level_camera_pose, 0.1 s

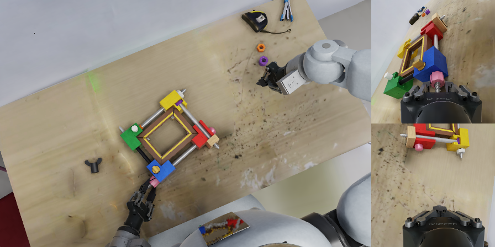R 224 1100 373, -36 92 15, -55 -34 76, 0. L -110 1215 71, 30 50 81, 50 64 -58, 32. Camera 1239, 0 98 22, 100 0 0
R556775343464592515445466576000 L473804268530550581550564442032

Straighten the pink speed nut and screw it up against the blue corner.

L473803268531549581550565442021
